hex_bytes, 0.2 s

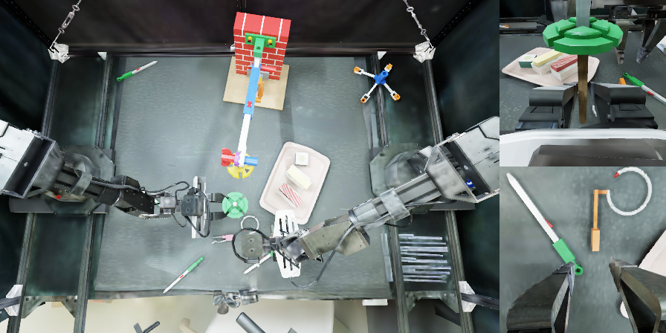R 78 808 -9, -24 97 1, -6 -3 100, 29. L -31 783 80, 96 28 1, 0 3 -100, 10. Camera 877, 1 97 23, 100 -1 0

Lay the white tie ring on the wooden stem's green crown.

80380A840809818819829800800800800800800FFF
